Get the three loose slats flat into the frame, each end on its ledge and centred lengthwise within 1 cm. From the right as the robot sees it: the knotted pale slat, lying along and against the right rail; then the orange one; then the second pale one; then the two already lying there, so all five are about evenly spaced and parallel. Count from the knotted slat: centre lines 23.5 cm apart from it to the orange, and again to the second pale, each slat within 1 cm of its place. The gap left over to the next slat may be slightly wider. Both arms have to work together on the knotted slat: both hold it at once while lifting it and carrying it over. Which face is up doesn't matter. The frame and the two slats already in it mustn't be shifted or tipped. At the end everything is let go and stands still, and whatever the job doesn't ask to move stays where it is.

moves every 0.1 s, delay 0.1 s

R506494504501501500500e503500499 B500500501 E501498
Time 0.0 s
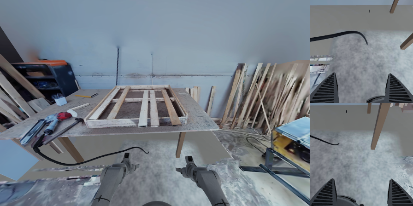C530 R561718346500588548600500501119e553609231 L450714350500587550600499501119e439609232 E500530

R522479514505503500500e510501496
R543456526510506500500e520501493
R557432534514508499500e529501489
R562410539517507499500e535500488
R556393538519504498500e539498487
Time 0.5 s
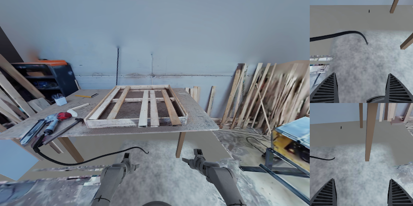C530 R578696359503579562600502492119e561609228 L450714350500587550600499501119e439609232 E500530

R541381535520500497500e542495487
R522378527520497497500e541492487
R505384518518494496500e538491488
R490401509515493496500e532490491
R484426502510493496500e525492493
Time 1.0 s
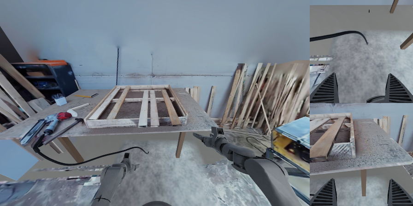C530 R591637374503553585600502495119e579606223 L450714350500587550600499501119e439609233 E500530

R488456499506495497500e516494496
R495483498502498499500e507497498
R499496498
hold
hold
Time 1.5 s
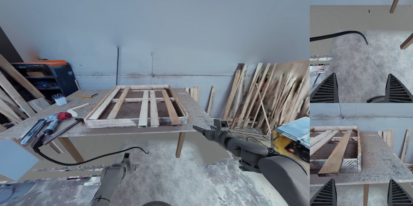C530 R587621374500546589600500500119e586604222 L450714350500587550600499501119e439609233 E500530

hold
L502494505501500500500e500500500
L508478518504500501500e501500502
L516455533509499502500e502501505
L524435544512499502500e502501508
L531419546514499502500e502501511
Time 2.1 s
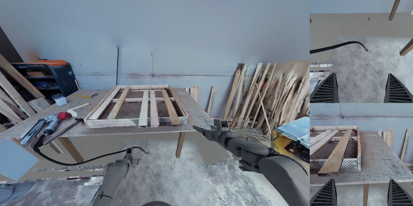C530 R587621374500546589600500500119e586604222 L455702359498582557600501502119e440610234 E500530

L537406543515499502500e502501512
L540399534516500501500e503501512
L541397524516501500500e503500512
L539401512514501499500e503500511
L534410503512501498500e503500511
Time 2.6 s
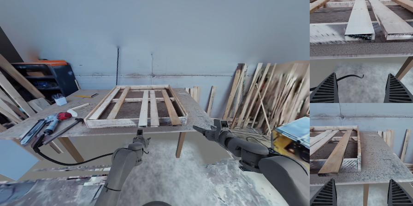C530 R587621374500546589600500500119e586604222 L476654376497565576600502502119e442610240 E500530

L528424497511501498500e502500508
L520443494509501499500e501500505
L511466494505501500500e501500503
L504486497e500500502
L501496499
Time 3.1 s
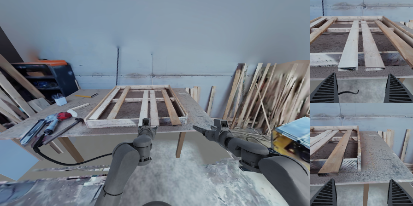C530 R587621374500546589600500500119e586604222 L487625375499553585600500501119e443610244 E500531

hold
hold
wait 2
E500624
E500624
E500581
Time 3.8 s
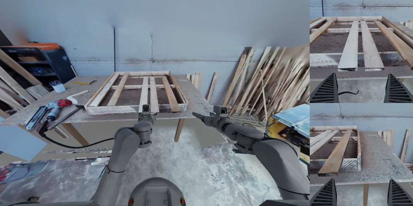C538 R587619373500546589600500500119e586602222 L487622375499553585600500501119e443608244 E500540

E500520
hold
B505502501
B509504501
B514506501
B517508502
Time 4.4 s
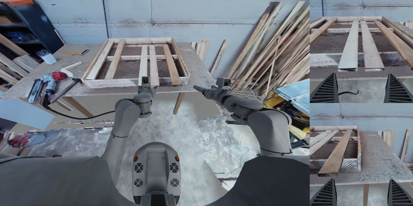C554 R585614370501546589600500499119e582597218 L485617372500553585600500500119e439603242 E500554

B519509502
B520509502
B520509502
B520509502
B520509502
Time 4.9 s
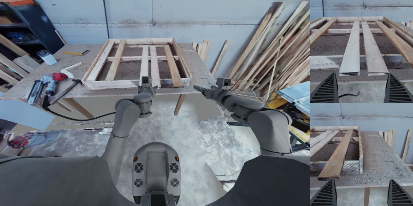C553 R589614374501546589600500499119e585597222 L489617377501553585600500499119e443603246 E500554

B520510501
B520510501
B520510502
B519509502
B519509502
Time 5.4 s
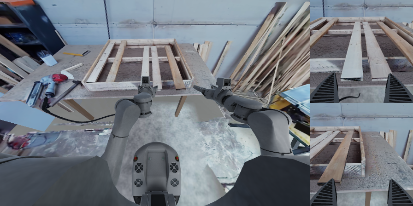C555 R587611374501546589600500499119e584594222 L487615376500553585600500500119e441600246 E500554

B519509502
B519509502
B520509501
B520509501
B520510502
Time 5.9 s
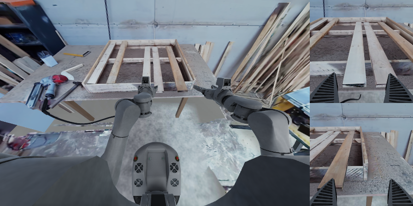C553 R587616379500546589600500500119e586599227 L487619380499553585600500501119e443605249 E500554

B520510502
B520510502
B520509502
B520509502
B520509502
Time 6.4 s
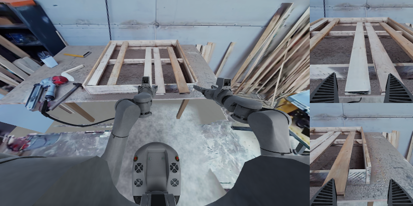C554 R588612374500546589600500500119e587596222 L488616375500553585600500501119e444601244 E500554

B520509502
B520509501
B520510501
B519510501
B519510502
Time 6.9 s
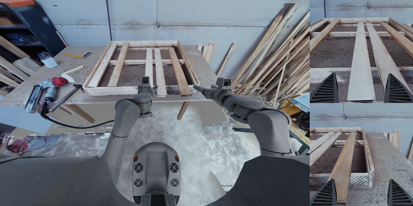C554 R586614372500546589600500500119e584597220 L486617374500553585600500500119e441603243 E500554

B519509502
B520509502
B520509502
B520509501
B520509502
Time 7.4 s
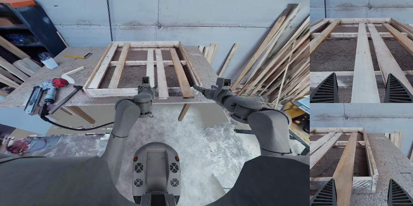C554 R588613371502546589600500498119e584596219 L488616375501553585600500499119e441602245 E500554

B520509502
B520509502
B520510502
B520510501
B520510501
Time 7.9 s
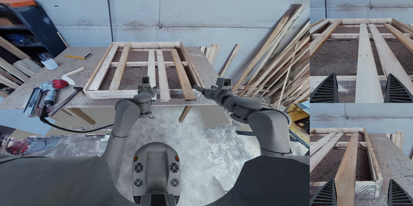C554 R588613371500546589600500500119e586596219 L488616373500553585600500500119e443602242 E500554

B520509501
B519509502
B519509502
B519509502
B520509502
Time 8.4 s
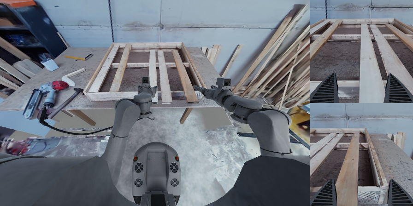C554 R588614373500546589600500500119e587597221 L489617374499553585600500501119e444603243 E500554

B520509502
B520510502
B520510502
B520510502
B520509501
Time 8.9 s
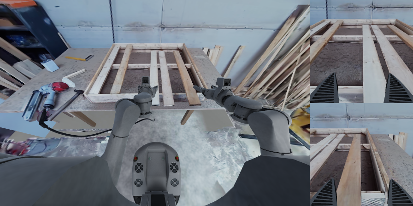C554 R585612369500546589600500500119e583595218 L486615371500553585600500500119e441601240 E500554

B520509501
B520509502
B520509502
B520509502
B520509502
